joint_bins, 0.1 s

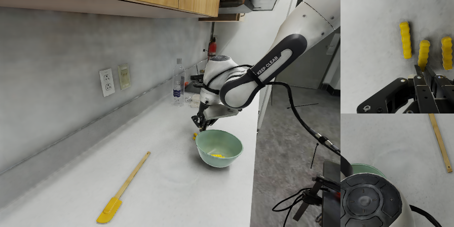R joints -21 37 16 -108 -29 151 49, 665 -71 20, 14 -9 -99, 55 84 0, 9. Camera 362 540 456, 56 -68 -47, -77 -64 1

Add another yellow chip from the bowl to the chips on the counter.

128 128 128 128 128 128 128 1
